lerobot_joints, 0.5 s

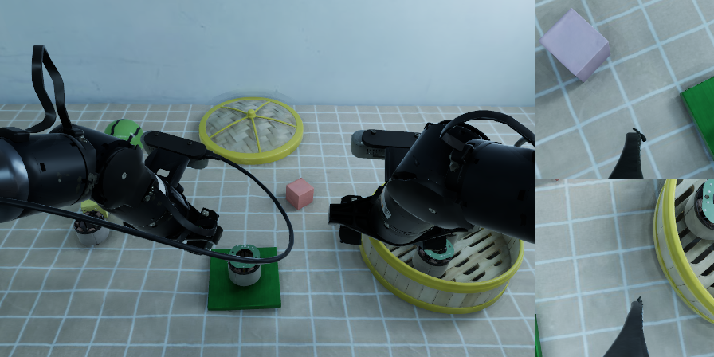R joints 35 97 -69 -26 49 58, 354 -128 120, 49 -6 -87, -11 -99 1, 63. L joints -26 100 -65 1 32 -1, 381 125 89, 42 -18 -89, -41 -91 -1, 64. Camera 11 20 514, 75 -1 -67, -1 -100 1
{"right_j1.pos": 35.3, "right_j2.pos": 97.5, "right_j3.pos": -69.0, "right_j4.pos": -26.5, "right_j5.pos": 48.6, "right_j6.pos": 57.8, "right_grip.pos": 64, "left_j1.pos": -26.2, "left_j2.pos": 99.8, "left_j3.pos": -65.0, "left_j4.pos": 1.1, "left_j5.pos": 32.4, "left_j6.pos": -1.3, "left_grip.pos": 65}

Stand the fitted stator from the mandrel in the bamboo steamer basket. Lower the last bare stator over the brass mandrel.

{"right_j1.pos": 39.0, "right_j2.pos": 101.8, "right_j3.pos": -72.4, "right_j4.pos": -16.0, "right_j5.pos": 40.8, "right_j6.pos": 32.7, "right_grip.pos": 65, "left_j1.pos": -14.1, "left_j2.pos": 97.8, "left_j3.pos": -61.2, "left_j4.pos": 0.6, "left_j5.pos": 29.4, "left_j6.pos": -0.8, "left_grip.pos": 65}
